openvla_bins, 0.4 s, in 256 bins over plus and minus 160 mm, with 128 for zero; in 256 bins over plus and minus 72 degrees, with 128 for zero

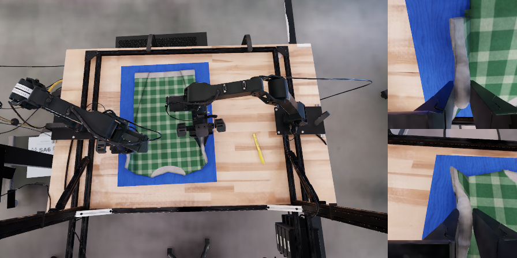R 33 57 880, 10 87 49, -99 12 -1, 12. L -254 85 877, -1 42 91, 100 -2 2, 12. Camera 1014, -1 -24 -97

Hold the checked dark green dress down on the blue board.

94 130 129 129 132 138 123 162 126 128 129 125 119 123
